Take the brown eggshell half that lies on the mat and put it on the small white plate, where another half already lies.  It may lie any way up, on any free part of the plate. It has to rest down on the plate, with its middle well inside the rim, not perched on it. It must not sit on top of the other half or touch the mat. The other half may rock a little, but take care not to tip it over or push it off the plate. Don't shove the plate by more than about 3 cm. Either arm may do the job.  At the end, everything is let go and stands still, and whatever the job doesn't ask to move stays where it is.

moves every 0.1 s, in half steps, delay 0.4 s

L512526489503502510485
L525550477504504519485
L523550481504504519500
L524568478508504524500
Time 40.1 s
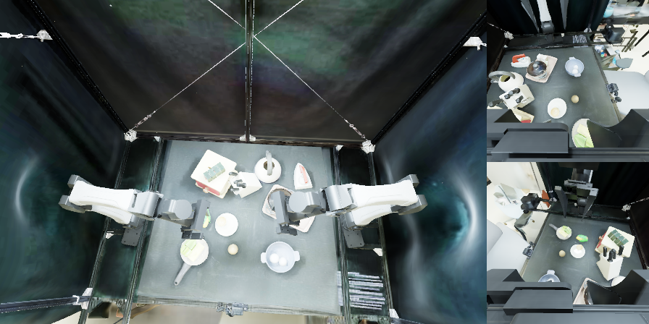C566 R521736296426567492490501599074 L462749294571569487483499401074

L527570476509504526500
L529576472508504529500
L526586474508504531500
L527588476509504533500
L527580476508504529500
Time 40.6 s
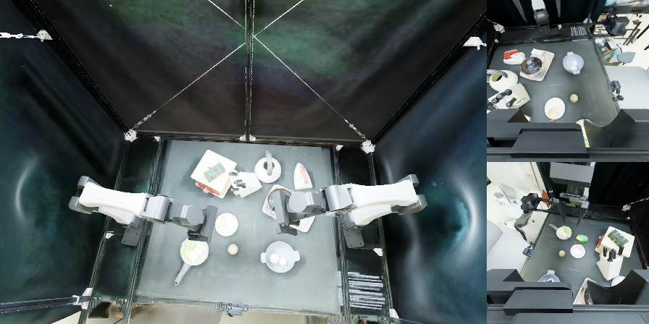C566 R521736296426567492490501599074 L467756290564576486480499402059

L526584474509504530500
L521582478509504530500
L520578480509504526500
L512562486507502520500
L507552490506502518500
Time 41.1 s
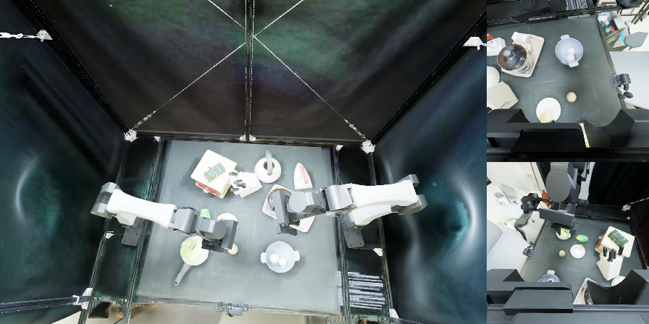C566 R521736296426567492490501599074 L474773285546588488477499403059

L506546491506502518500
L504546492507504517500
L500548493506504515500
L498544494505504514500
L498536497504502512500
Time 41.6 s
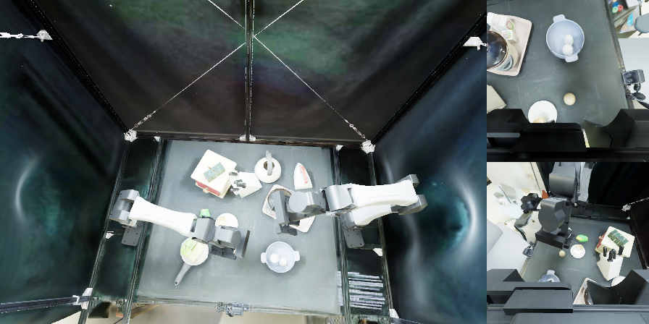C566 R521736296426567492490501599074 L478781282536593490475500403059

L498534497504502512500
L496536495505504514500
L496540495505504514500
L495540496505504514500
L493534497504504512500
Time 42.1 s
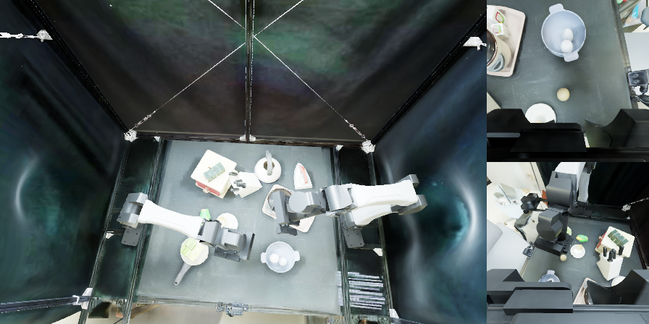C566 R521736296426567492490501599074 L479785282533594491475500403059

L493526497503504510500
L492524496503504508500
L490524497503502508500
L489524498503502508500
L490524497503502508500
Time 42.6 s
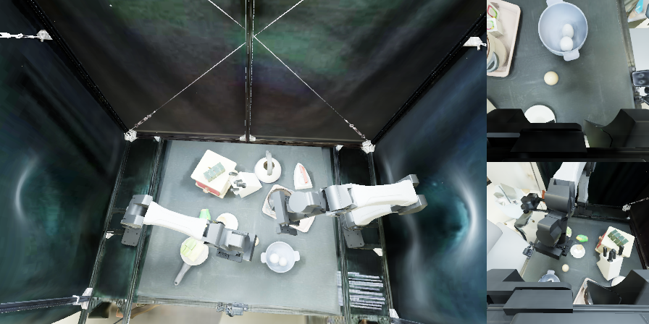C566 R521736296426567492490501599074 L480787282530595492475500403059

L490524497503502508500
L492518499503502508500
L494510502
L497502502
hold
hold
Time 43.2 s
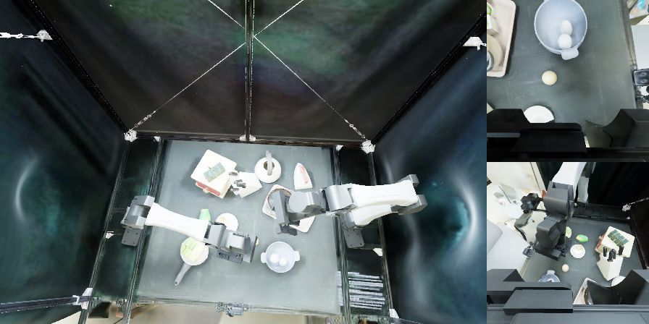C566 R521736296426567492490501599074 L479790281526596493473500404059

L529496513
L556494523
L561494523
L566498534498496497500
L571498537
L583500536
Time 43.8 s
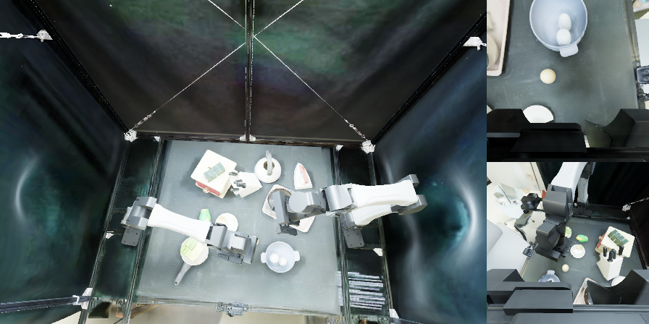C566 R521736296426567492490501599074 L483790281526596493472501404059

L574524531
L562540522
L542544514
L527542507
L518536504
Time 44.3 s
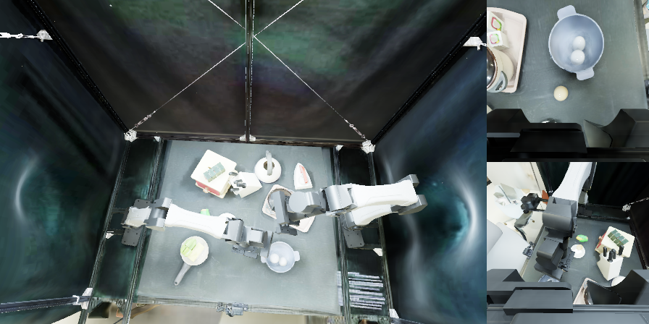C566 R521736296426567492490501599074 L497791287527596495474502403059

L518528504
L515518504
L511522505
L511522505
L511522505
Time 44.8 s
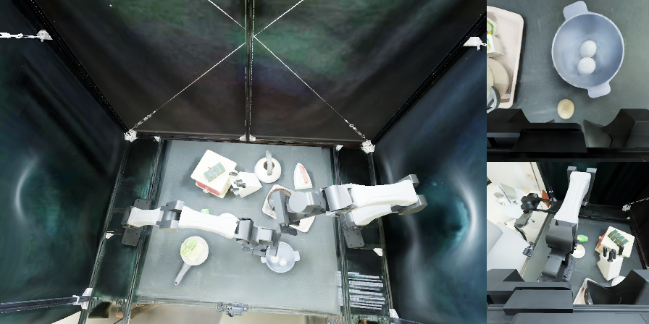C566 R521736296426567492490501599074 L502799288526596495473502404059

L506520505
L506522505
L506524505
L506524505
L506520505
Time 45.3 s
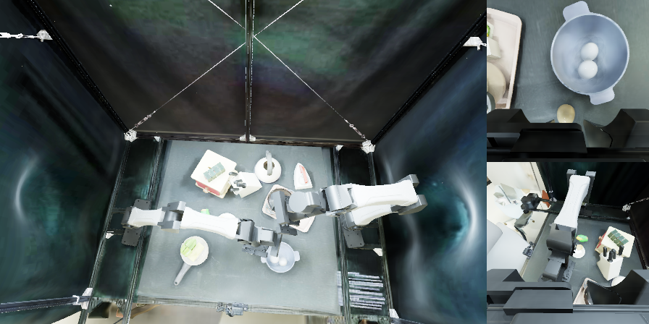C566 R521736296426567492490501599074 L503802287527596494473502404059

L504516505497498502495
L504514505497498502495
L504510505496498501495
L506504505496498501495
L506502505497498500495
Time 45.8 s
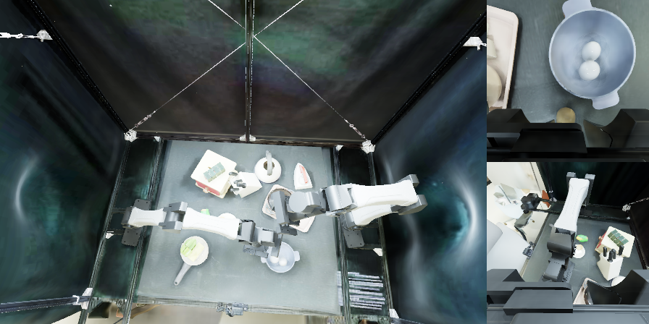C566 R521736296426567492490501599074 L504804287526596494473502404054

L506502505496498498495
L502504506497498500495
L501504504498498501495
L497504502498498501495
L497504500498500501495
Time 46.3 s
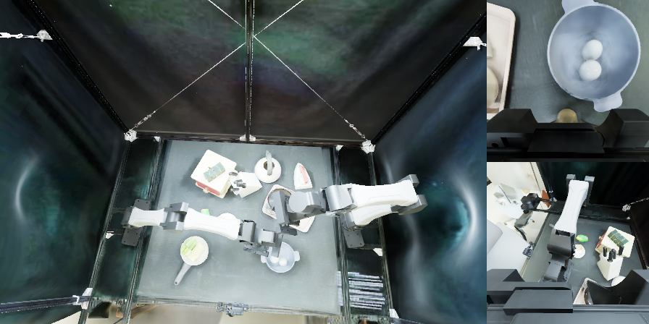C566 R521736296426567492490501599074 L504805287526596494473501404045

L497504500500500503495
L497504500500500503495
L497504500500500500495
L497504500500500500507
L497504500
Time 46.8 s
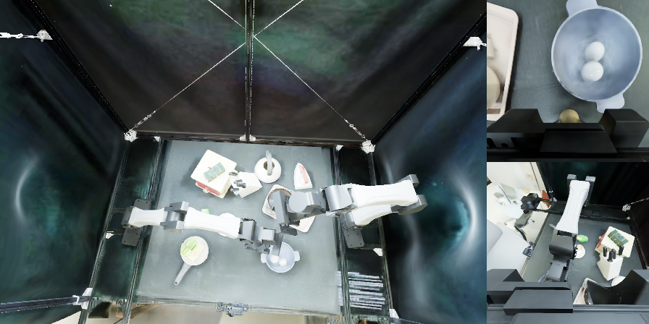C566 R521736296426567492490501599074 L505805288527596493474501404037

L497504500
L497504500
L497504500
L496504501
L496504501
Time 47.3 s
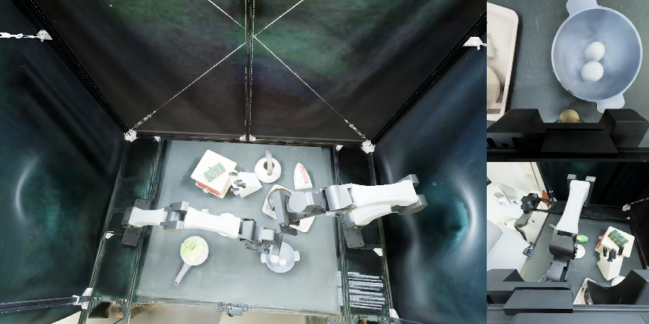C566 R521736296426567492490501599074 L505805288527596493474500404036

L497504500
L496480501
L494458502
L492444503498502497500
L504430505496504488500
L504426509496504484500
L498418514497506482500
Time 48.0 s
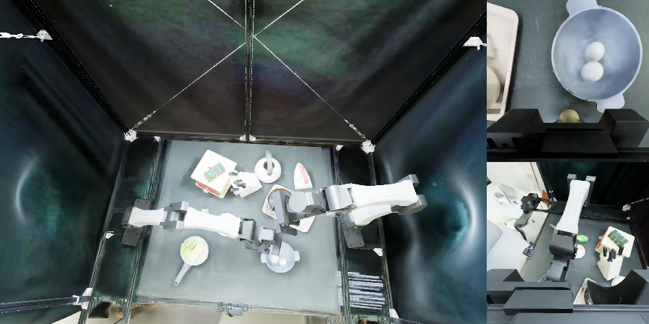C566 R521736296426567492490501599074 L502805288523597493474500404036

L496418515496506481500
L493424515497506482500
L489434515497504482500
L484440516497504485500
L481444518497506485500
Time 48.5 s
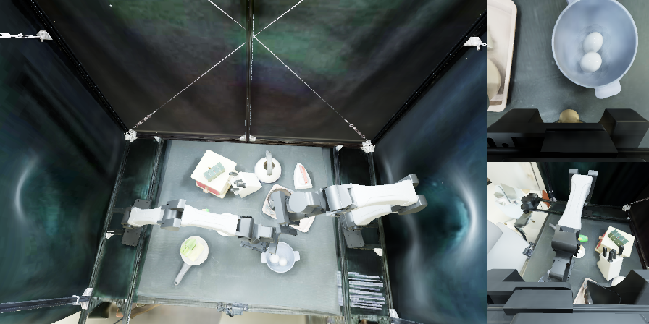C566 R521736296426567492490501599074 L500801290524597491472498404036

L484444519498506484500
L482446520498506484500
L481446518498506484500
L478448521498506484500
L478450524497506482500
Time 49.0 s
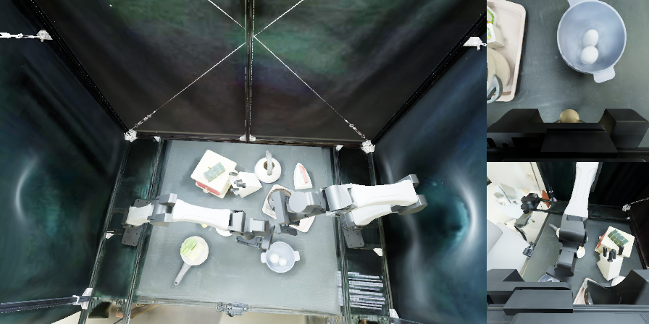C566 R521736296426567492490501599074 L495798294528595488470497405036

L478452524498506484500
L479454522499504488500
L484456516499504488500
L491458511501502487500
L493458510501502487500
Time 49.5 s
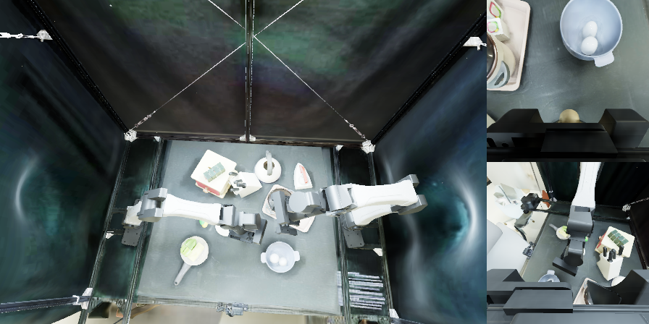C566 R521736296426567492490501599074 L488797298531594486468496405036

L495456511501502487500
L495454514501502487500
L495454514502502489500
L498456511502502489500
L503458508502502489500
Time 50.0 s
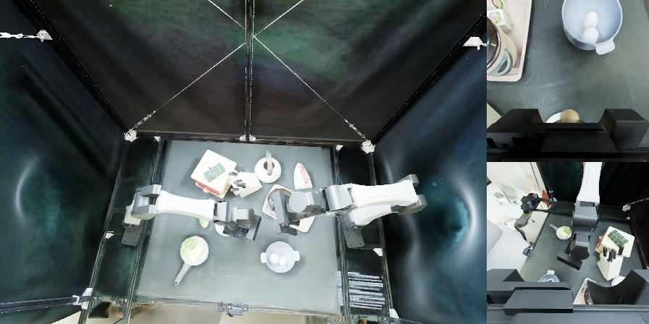C566 R521736296426567492490501599074 L484797300531594485467496406036

L504460505502500489500
L505460504500500490500
L508460504502500489500
L510458503501500487500
L507464503500500490500
